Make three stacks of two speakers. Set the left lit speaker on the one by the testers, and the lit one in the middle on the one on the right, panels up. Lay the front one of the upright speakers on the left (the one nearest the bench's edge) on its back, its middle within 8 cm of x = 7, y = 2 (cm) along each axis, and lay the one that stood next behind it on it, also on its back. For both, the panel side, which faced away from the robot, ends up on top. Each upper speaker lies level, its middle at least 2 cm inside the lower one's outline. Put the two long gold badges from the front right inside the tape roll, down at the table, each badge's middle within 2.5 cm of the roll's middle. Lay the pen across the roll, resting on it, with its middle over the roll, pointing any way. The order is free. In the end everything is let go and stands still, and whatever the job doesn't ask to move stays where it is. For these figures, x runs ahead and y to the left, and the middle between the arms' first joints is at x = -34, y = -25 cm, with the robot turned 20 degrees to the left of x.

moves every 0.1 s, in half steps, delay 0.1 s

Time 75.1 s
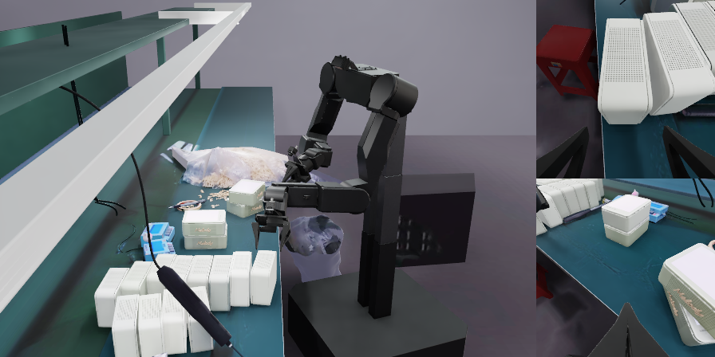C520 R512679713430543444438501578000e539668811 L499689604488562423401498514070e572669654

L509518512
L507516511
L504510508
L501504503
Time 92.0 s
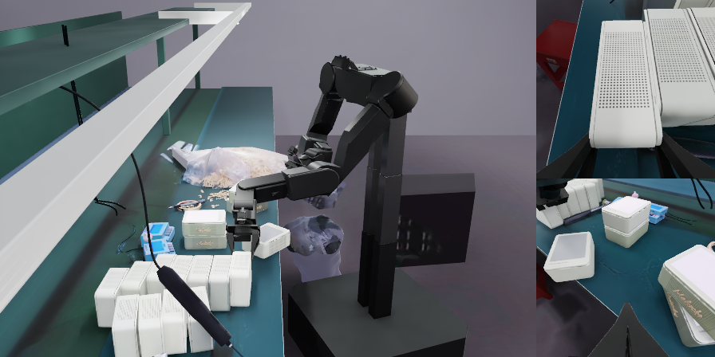C520 R512678713429542443438501578000e539668811 L479693594498564423400500503051e546650648

L502498494
L502498494
L501498496
hold
hold
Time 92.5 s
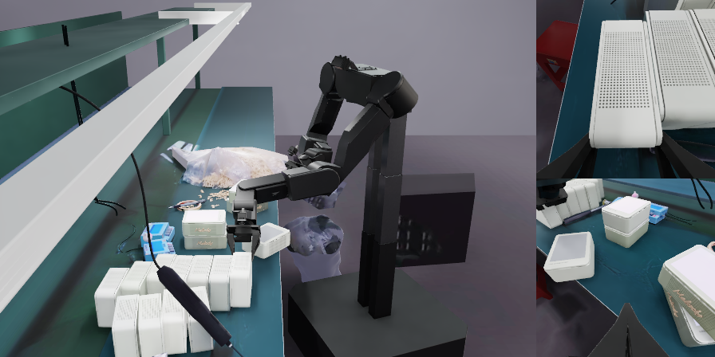C520 R512678713429542443438501578000e539668811 L480693593498564423400500502051e546650648

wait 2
L504486506
L511476510
L520466520500502506490
L526462529498506512490
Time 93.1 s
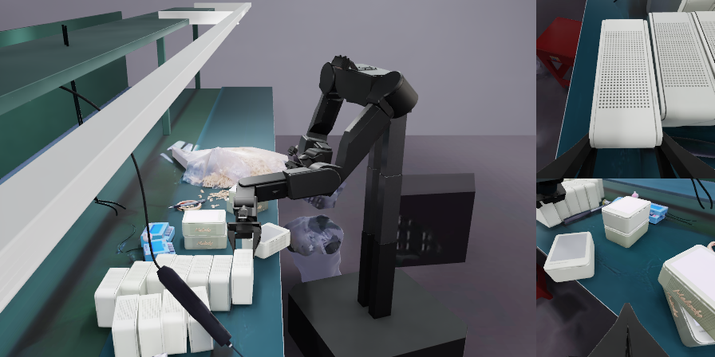C520 R512678713429542443438501578000e539668811 L481690595500567426400500501051e548650646

L532462541499510521490e572554495
L532460552504514529490e579560505
L518476545506510524490
L523474542504508523490
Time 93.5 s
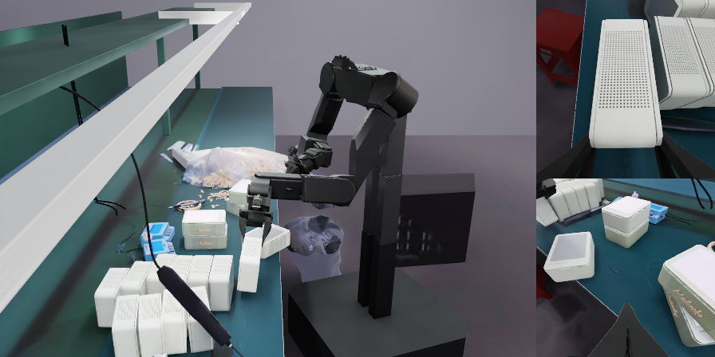C520 R512678713429542443438501578000e539668811 L488685602488568428401489506051e560658645

L530466547509510529490
L528466540503510527490e559552549
L533478548507510526490e561558571
L539490568520508533490
